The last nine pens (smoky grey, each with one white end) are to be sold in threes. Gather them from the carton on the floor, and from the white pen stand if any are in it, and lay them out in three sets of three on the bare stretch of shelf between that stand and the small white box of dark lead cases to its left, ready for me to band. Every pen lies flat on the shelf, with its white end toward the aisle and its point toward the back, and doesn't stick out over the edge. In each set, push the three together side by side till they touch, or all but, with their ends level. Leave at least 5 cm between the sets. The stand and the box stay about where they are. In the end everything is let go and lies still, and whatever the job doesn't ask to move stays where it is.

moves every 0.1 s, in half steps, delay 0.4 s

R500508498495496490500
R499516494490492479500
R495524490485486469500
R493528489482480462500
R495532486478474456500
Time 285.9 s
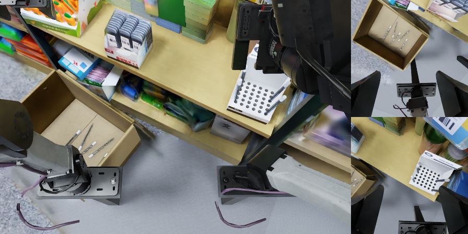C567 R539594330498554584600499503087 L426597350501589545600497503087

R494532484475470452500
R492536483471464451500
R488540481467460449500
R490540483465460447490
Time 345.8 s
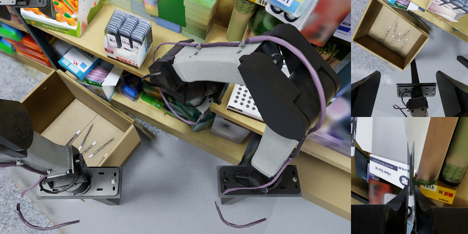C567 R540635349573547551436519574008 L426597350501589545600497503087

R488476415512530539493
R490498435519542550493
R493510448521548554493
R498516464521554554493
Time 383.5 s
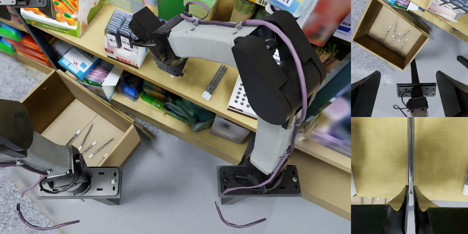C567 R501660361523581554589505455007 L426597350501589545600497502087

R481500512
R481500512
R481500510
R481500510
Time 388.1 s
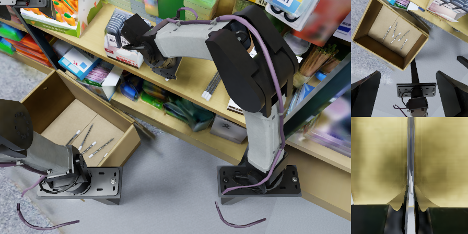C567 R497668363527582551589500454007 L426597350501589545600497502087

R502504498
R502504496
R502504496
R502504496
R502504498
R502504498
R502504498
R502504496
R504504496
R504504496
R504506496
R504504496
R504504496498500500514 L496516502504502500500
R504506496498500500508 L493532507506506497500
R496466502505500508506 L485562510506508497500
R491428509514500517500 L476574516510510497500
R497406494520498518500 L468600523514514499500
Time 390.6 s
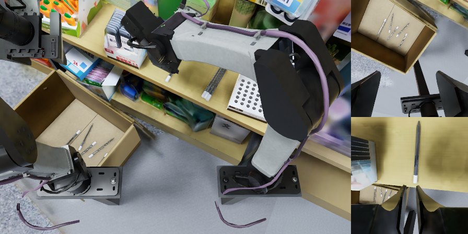C567 R496646358515576564590516459015 L419636347509592537600492497085

R612380433517462452500 L459650530524520502490
R616386434517462448500 L461650528524520502484
R620386438517462446500 L461648528524520504489
R625388441517464446500 L462648526526520503484
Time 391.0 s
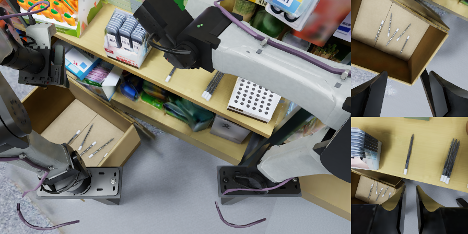C567 R504626351510567573595516473015 L415660347513592536599489492066

R629394443515464444500 L462648522527518505489
R617408444511462449500 L460650524529518507494
R603420446507460453500 L458648526529518509500
R586434453506464457500 L462648526529518509500
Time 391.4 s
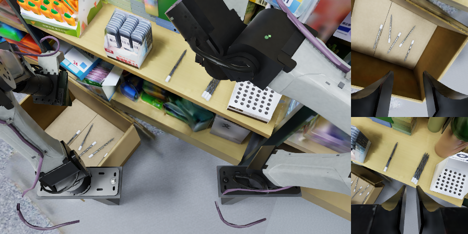C567 R521606340507556582600497493015 L409690346519591537598486485044

R572444459504468463500 L459644530531518511500
R553460467503472472500 L463642528531516511500
R537472472502476478500 L470644519529516509500
R520480482503482488500 L479638514525514508500
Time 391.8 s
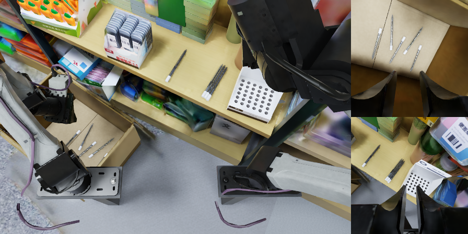C567 R537589332504547588597478508015 L406717343521590539597486479036

R511482491506490495500 L485632510523514508500
R505486493504494502500 L493612507521512506500
R503490494504494504500 L498596502516510502500
R503490494504494504500 L502572500514508501500
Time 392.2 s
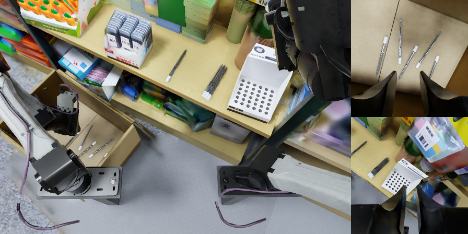C567 R546582329502544590592465515015 L401743344520587545596492473036

R503490494504494504500 L506554499512506499500
R503490494504494504500 L511534491506504495500
R503490494505496506500 L516522482499500494500
R503490494505496506500 L518514482497500492500
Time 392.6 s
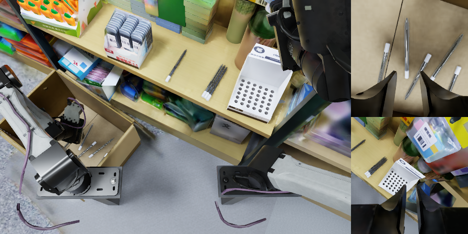C567 R546582328501544590591463517015 L399761345519585550595497470036

R503490494505496506500 L518512482497500492500
R503490494505496506500 L518512482497500492500
R503490494505496506500 L520512480497500492500
R503490494505496506500 L520512480497500492500
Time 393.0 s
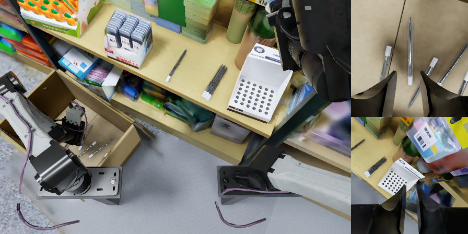C567 R546582328501544590591462517015 L398767345518584552595499469036

R501492494503496506500 L518510480497500492500
R498494496502496504500 L516508482497500494500
R496496500 L517508484499500494500
R494498501 L517508484497500494500
R494498501 L517508484497500494500
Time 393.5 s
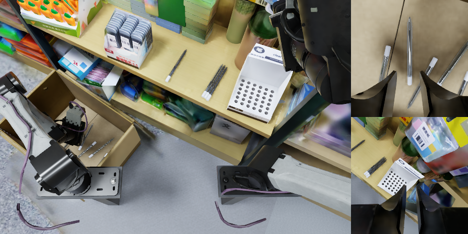C567 R547581328501543590591463517015 L398767345518584552595499469036

R494498501 L517508484497500494500
R494498501 L517508484497500494500
R494498501 L517508484499500494500
R494498501 L517508484499500494500
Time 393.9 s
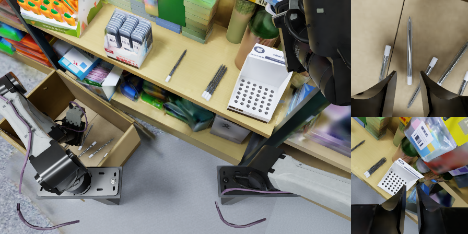C567 R547581327501542591591463517015 L398767345518584552595499469036

R494498501 L513504489
R494498501 L510500495
R496498500 L508500497
R496498500 L506500499
R496498500 L506500499
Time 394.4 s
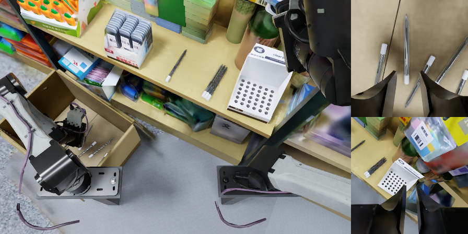C567 R547581327500542591591463517015 L399768343518584551595498469036

R494498501 L508500497
R496498500 L508500497
R496498500 L510500497
R496498502 L508500497
R494498501 L506500497
R494498501
R494498501
R496498502
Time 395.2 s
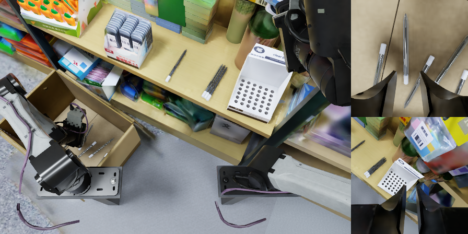C567 R547581327500542591591463517015 L399768343519584551595497469036

R496498502 L498516504
R496498502 L495532509502502502500
R494498501 L495540511
R494498501 L493536511502502504500
R496498500 L495528511
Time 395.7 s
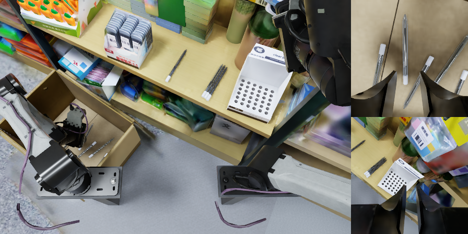C567 R547581327500542591591463517015 L400768343520584551595497469036

L495524511
R496498502 L499520508500502504500
R496498502 L499518506
R496498500 L500516504
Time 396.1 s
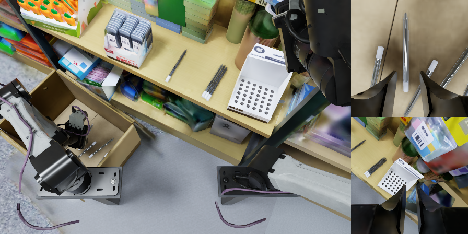C567 R547581327500542591591463517015 L399774344519583552595498469036

R494498501 L499514506
R494498503 L499512508
R496498502 L499510506
R496498502 L499508506
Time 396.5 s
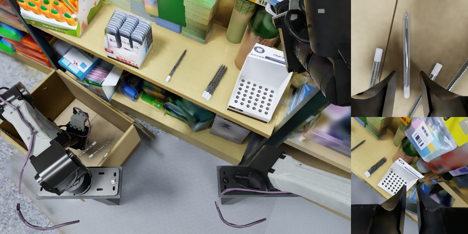C567 R547581327500542591591463517015 L399778344518583553595498469036

R494498503 L498508504
R496498502 L498508502
R494498503 L498508502
R494498503 L498508502
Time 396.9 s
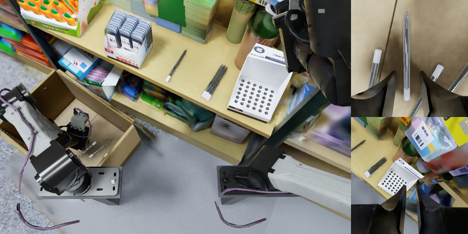C567 R547581327500542591591463517015 L399779344519583553595499469036

R494498503 L498508504
R494498503 L498508504
R494498503 L498508502
R494498501 L498508502
R494498503 L498508502
R496498502 L500508502
R496498502 L498510502
R494498503 L498508502
R494498503 L498512502498500504500
R494498503 L498518500
R494498503 L498518500498500504482
R496498502 L498518500498500504482
R496498502 L500518496496500504471
R496498502 L499514492495500507482
R494498503 L497512492495500507493
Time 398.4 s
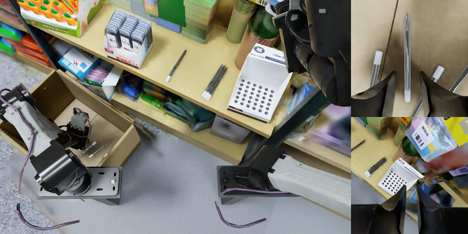C567 R547581327500543591591463518015 L399779345519582554595499469033

R494498503 L497514490493500507495
R494498503 L490474499496500504495
R496498502 L481432508498498502495
R496498502 L484402506494500503495
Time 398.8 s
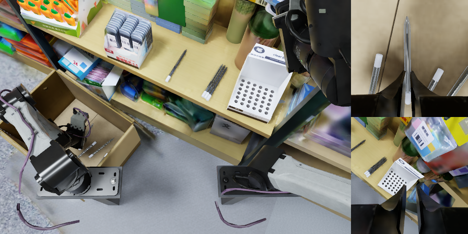C567 R547581327500543591591463518015 L399779346520581556595498468007

R496498502 L472380521493502507495
R494498503 L463358532491502511495
R494498503 L474346523483502512495
R494498503 L498338502477504508495
R496498502 L516336494473508507495
R496498502 L532340483470508505495
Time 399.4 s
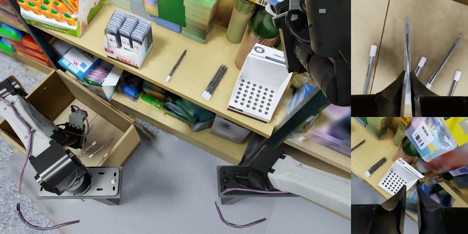C567 R547581327500543591591463518015 L402766343523582553595493469007

R496498502 L544342474468508505495
R494498503 L557348466466506503495
R494498503 L567352461466506503495
R494498503 L578358460468504503495
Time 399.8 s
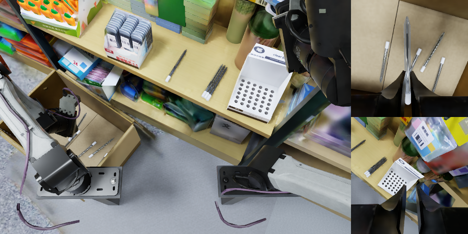C567 R547581327500543591591463518015 L401744345523585548594494466007

R496498502 L586360455472502503495
R496498502 L594364453474500503495
R496498502 L598368450478498502495
R496498502 L602374452482496504495
